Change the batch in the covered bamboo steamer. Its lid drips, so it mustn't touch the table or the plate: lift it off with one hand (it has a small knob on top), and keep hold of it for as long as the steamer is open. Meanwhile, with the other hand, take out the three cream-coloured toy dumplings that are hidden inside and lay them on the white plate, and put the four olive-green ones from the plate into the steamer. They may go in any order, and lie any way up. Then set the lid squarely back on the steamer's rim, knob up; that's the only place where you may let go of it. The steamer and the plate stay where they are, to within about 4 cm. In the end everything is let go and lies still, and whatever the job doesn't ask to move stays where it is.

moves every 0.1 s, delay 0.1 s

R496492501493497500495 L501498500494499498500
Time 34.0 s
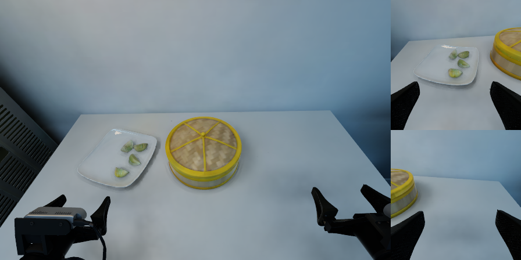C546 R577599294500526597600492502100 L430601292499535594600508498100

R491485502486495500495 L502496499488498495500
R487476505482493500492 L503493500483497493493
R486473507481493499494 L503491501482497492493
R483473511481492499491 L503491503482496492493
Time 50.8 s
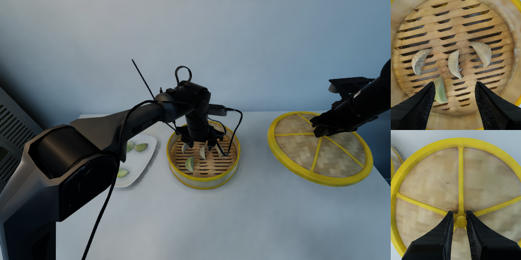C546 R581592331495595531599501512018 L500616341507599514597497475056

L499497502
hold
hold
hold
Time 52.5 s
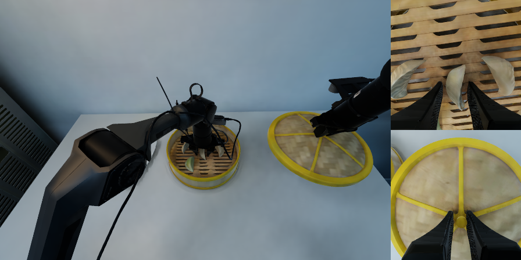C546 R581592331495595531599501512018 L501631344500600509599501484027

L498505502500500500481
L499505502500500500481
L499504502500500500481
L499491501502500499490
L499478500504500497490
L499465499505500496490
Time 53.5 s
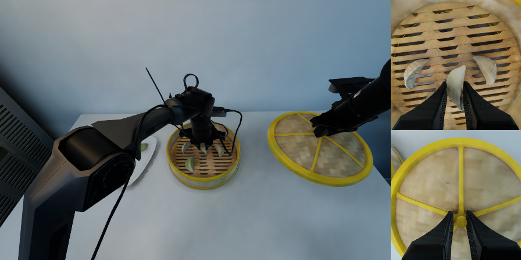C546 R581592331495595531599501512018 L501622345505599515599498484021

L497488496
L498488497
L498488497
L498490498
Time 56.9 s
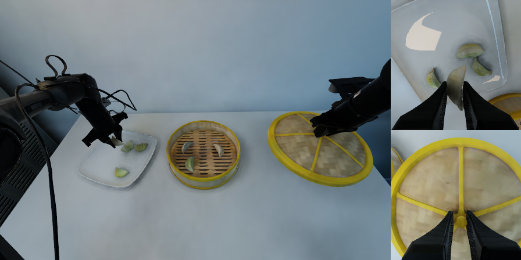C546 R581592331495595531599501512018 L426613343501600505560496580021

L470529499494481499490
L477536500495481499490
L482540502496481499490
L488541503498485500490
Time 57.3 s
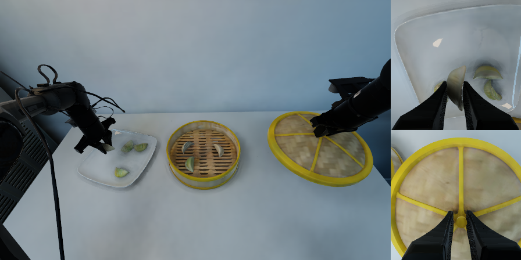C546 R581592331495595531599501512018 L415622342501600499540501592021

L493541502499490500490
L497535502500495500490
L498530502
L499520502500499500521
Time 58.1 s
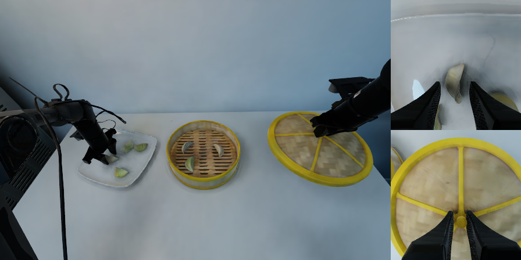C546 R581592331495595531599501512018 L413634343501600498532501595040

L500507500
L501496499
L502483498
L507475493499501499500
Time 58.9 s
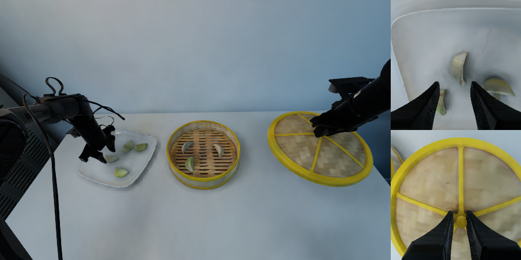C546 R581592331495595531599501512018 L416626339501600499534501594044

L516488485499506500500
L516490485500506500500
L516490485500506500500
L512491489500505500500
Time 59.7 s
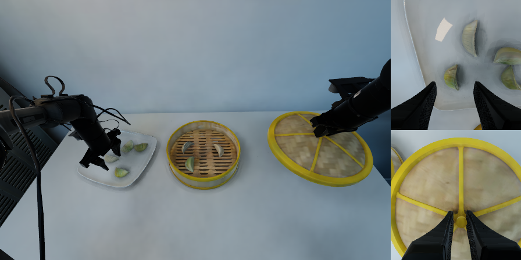C546 R581592331495595531599501512018 L424622331501600497541502591052

L509494494501504500500
L509494494501504500500
L508494495501504500500
L506495498501503500500
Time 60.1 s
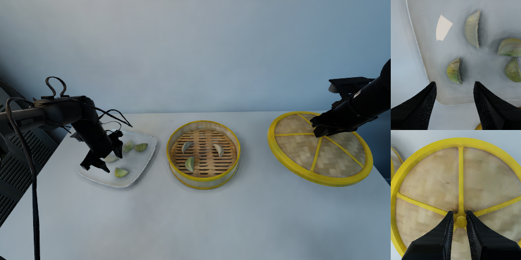C546 R581592331495595531599501512018 L426621328501600497543502590052

L504496499
L503496500
L502496500
L503496500
L503496501
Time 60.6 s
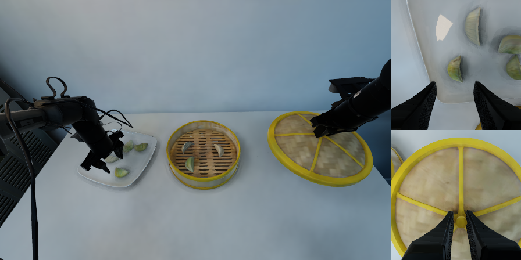C546 R581592331495595531599501512018 L427621328501600497544502590052

L502496500
L501498500
hold
hold
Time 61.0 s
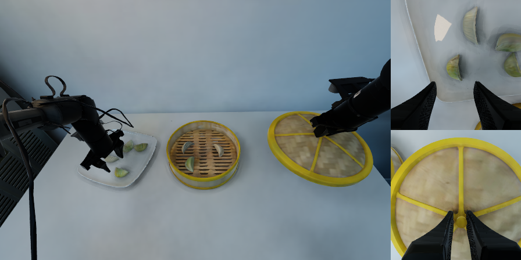C546 R581592331495595531599501512018 L427620328501600498545501589052

hold
L499513499
L497526498
L496536499
L496542499500498500500
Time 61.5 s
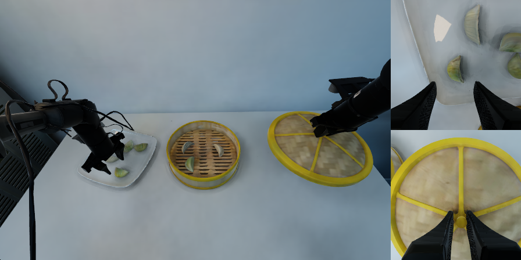C546 R581592331495595531599501512018 L427624327500600498546501589052

L498539500
L499535501
L499523501
L499513501
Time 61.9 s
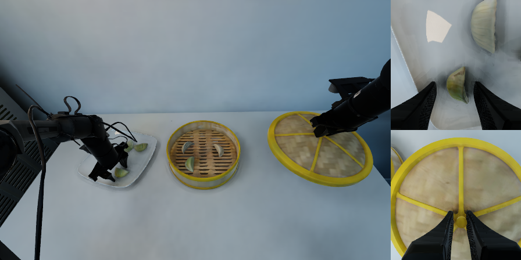C546 R581592331495595531599501512018 L426635328500600500546500589052

L500510498498499499460
L500509497497498499460
L500508497498498499464
L500507498499498499475
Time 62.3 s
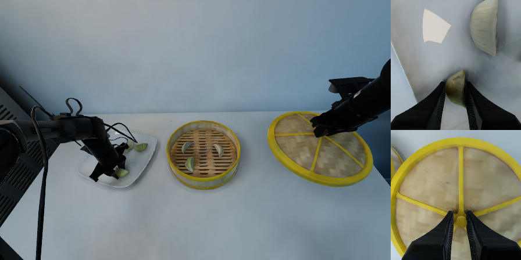C546 R581592331495595531599501512018 L426635328500600499546501589026

L500507498498498499475
L501507499499499499475
L501493499
L501480499
L501467498
L501455501
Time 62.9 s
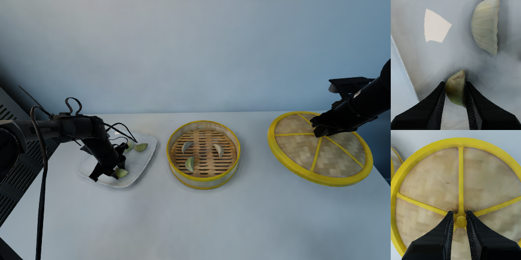C546 R581592331495595531599501512018 L427633327500600497546502589026

L500465503
L499479503
L498489501
L498492502
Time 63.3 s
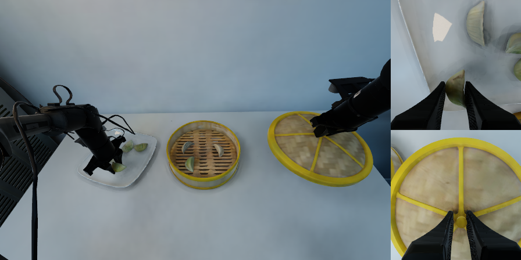C546 R581592331495595531599501512018 L427626327501600497547502588026

L498492503
L498492503
L498493503
L499495502
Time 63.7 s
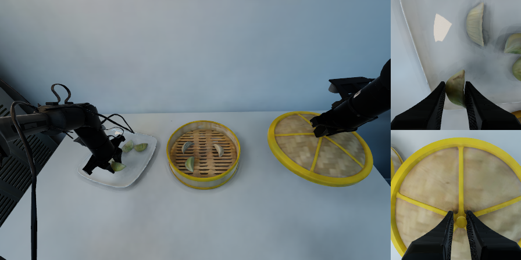C546 R581592331495595531599501512018 L427625327501600498546501589026

L499498501
hold
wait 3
L503488500
L507476501
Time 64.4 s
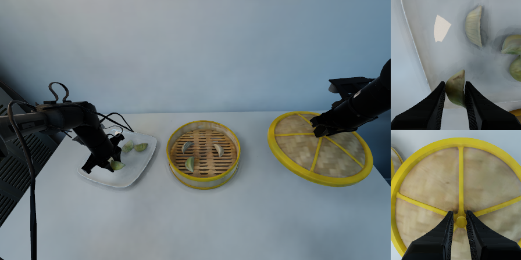C546 R581592331495595531599501512018 L427623328501600499546501589026

L519473501500503500490
L530477501500507500490
L539486501500510500490
L542492501500511500490
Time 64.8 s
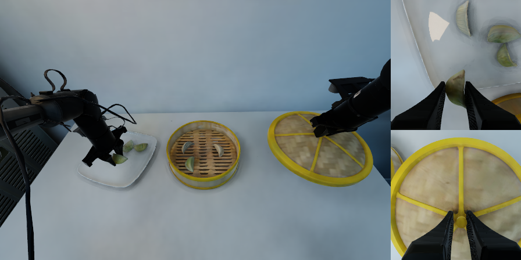C546 R581592331495595531599501512018 L434615329501600499550500586026

L543496502501511500490
L543498502501512500490
L543500503501512500490
L543502503500512501490
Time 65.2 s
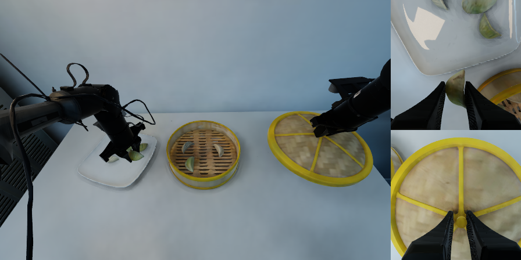C546 R581592331495595531599501512018 L447613330502600502560497580026

L543505502499511501490
L542506501499511501490
L542506501500511501490
L542506502500512501490
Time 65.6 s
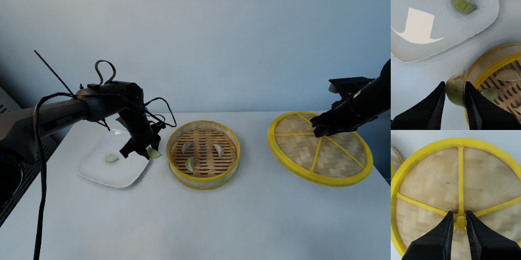C546 R581592331495595531599501512018 L461612331503600503570496572026

L542506502501512501490
L542506502502512501490
L542506502502511501490
L543506502502511501490
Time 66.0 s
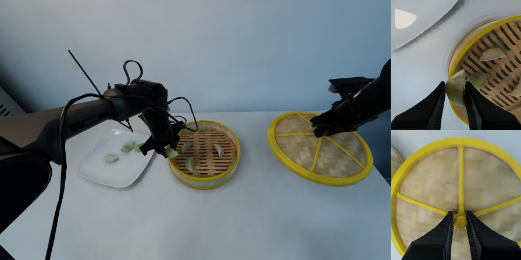C546 R581592331495595531599501512018 L477612333504600505579494561026

L543508503502512500490
L542509502502512501490
L541514502502512501490
L541517502501512502490
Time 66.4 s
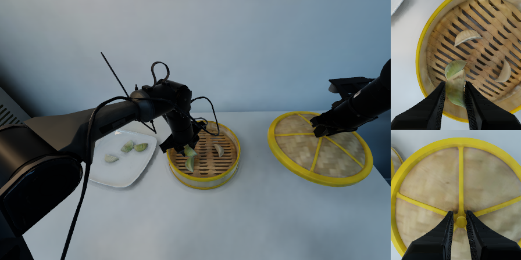C546 R581592331495595531599501512018 L491613334506599508586491551026

L537524502501513502490
L533530501500513503490
L523536501499511503490
L516538501498508504490
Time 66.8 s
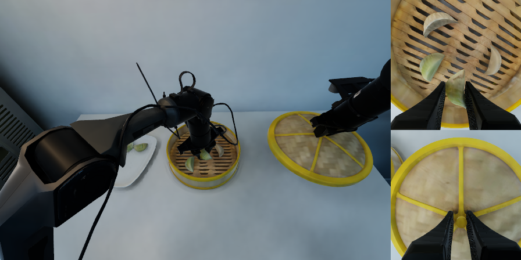C546 R581592331495595531599501512018 L501620334505600507591492541026

L510534502499505503490
L507529502499503502490
L505519501500503501516
L504511501501502500516
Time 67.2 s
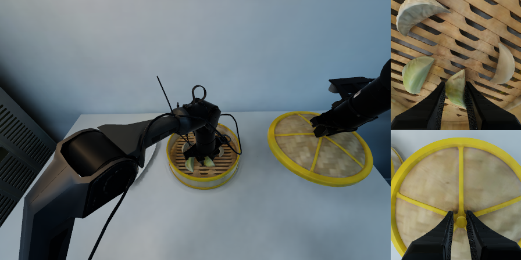C546 R581592331495595531599501512018 L503630335502600504592497538028

L504506500501502500512
L503506500
L503506499
L503506499
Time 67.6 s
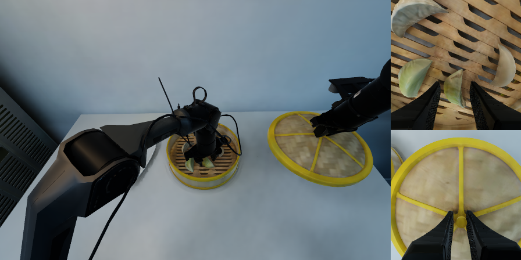C546 R581592331495595531599501512018 L504630335503600505592496538041

L502495499501502500500
L502483499502502499500
L505473503504502498500
L508464507507504498500
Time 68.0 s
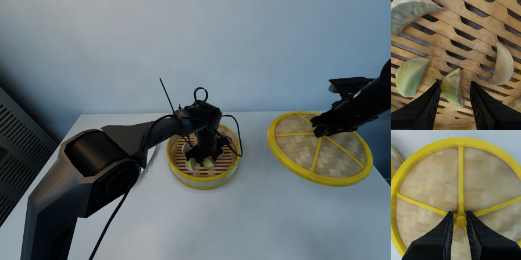C546 R581592331495595531599501512018 L505629335503600506593495537041

L514464512509505497500
L517468515511506498500
L515477513509505498500
L511485510506504499500
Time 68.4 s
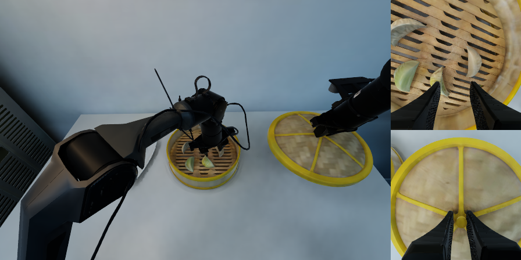C546 R581592331495595531599501512018 L510619339507599516594488531041

L507492507503503500500
L506496506502502500500
L505498504502502501500
L505499504
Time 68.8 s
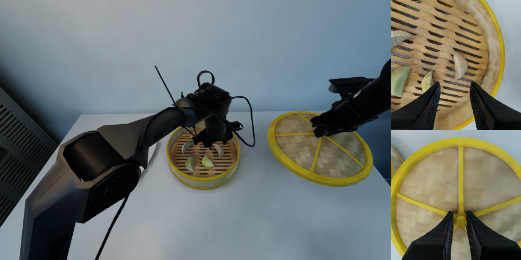C546 R581592331495595531599501512018 L513616342510597521595485527041

L504498503502501501500
L501499501
hold
hold
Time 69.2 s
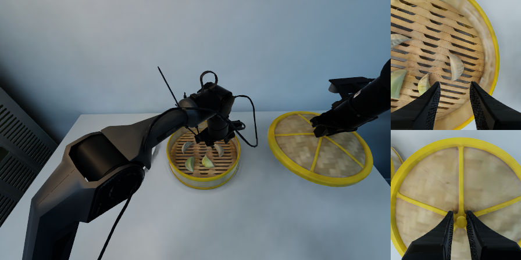C546 R581592331495595531599501512018 L514616343509597522595485526041

hold
L503512503500498502500
L506525507500496504500
L507535509500494505500
L505539510500493505500
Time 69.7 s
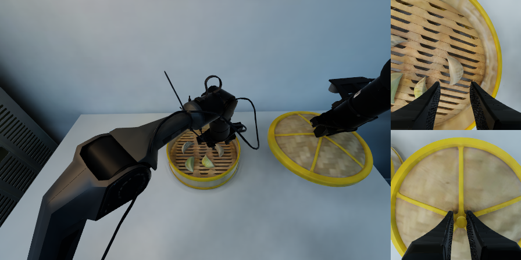C546 R581592331495595531599501512018 L515620345506597523595487527041

L503534509500495503500
L502528509501497501500
L502515507
L502506505
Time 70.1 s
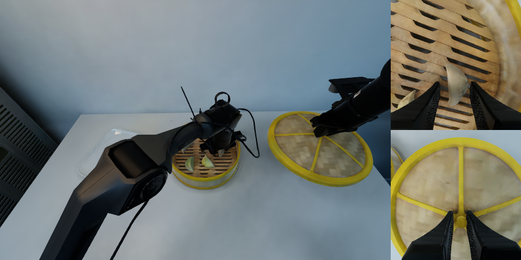C546 R581592331495595531599501512018 L516631347501597523595492531041

L501506503500499499460
L500507502500499499460
L500506502500499499476
L500506502500499500477
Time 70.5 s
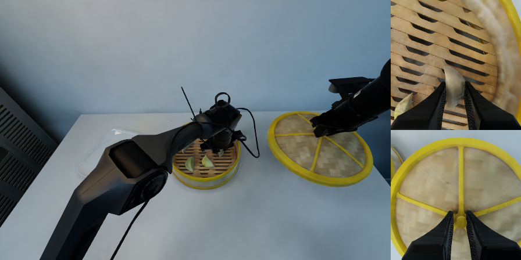C546 R581592331495595531599501512018 L516631348502597524595491531024

L500506501500499500477
L500506501500499499477
L500492500501500499490
L499479498502500498490
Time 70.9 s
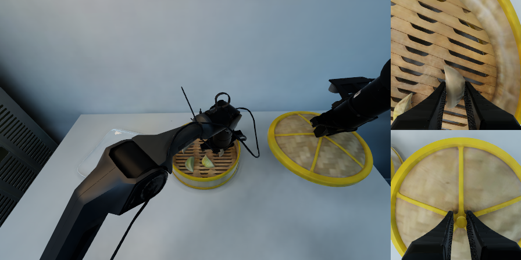C546 R581592331495595531599501512018 L517631348502597524594490531024

L498467495503500497490
L498454494504500496490
L500462496504500497490
L500476497
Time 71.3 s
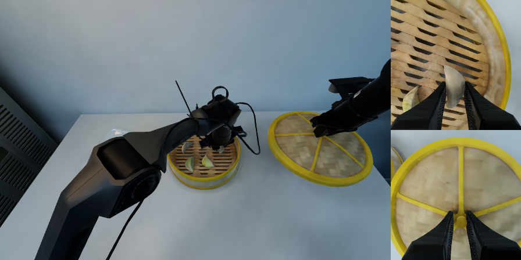C546 R581592331495595531599501512018 L516623347505596527594486531024

L499489496
L498493496
L497493496
L497493496
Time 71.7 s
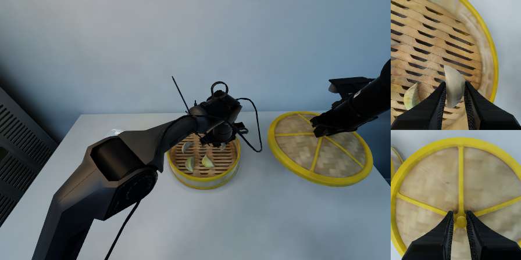C546 R581592331495595531599501512018 L517621347506596528594485531024

L498493497
L499495498
L499497499
hold
